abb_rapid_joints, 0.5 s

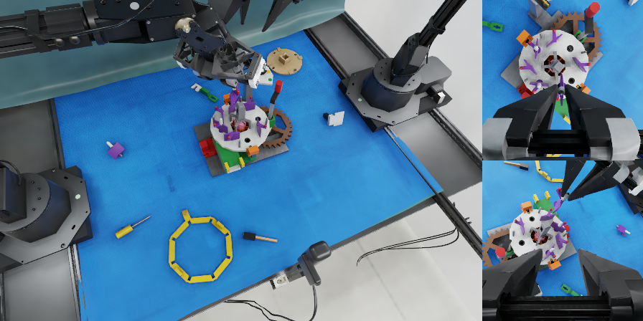R joints -40 -3 9 51 80 -116, 110 -89 300, -54 55 -64, 46 83 32, 38. L joints -2 6 -2 13 62 -48, 23 -5 249, 19 -40 -90, -75 -65 14, 7. Camera -331 135 646, 42 -20 -89, -39 -92 2
T_ROB_R: MoveAbsJ [-40.1,-3.2,8.8,50.8,80.1,-115.7], vmax, fine, tool0;
T_ROB_R: g_MoveTo 38.5;
T_ROB_L: MoveAbsJ [-2.2,6.4,-2.3,12.5,62.1,-48.0], vmax, fine, tool0;
T_ROB_L: g_MoveTo 6.6;

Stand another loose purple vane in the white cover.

T_ROB_R: MoveAbsJ [-38.6,-14.1,14.8,37.6,76.8,-101.9], vmax, fine, tool0;
T_ROB_R: g_MoveTo 39.9;
T_ROB_L: MoveAbsJ [-9.5,13.8,-0.2,23.5,56.5,-53.5], vmax, fine, tool0;
T_ROB_L: g_MoveTo 0.0;
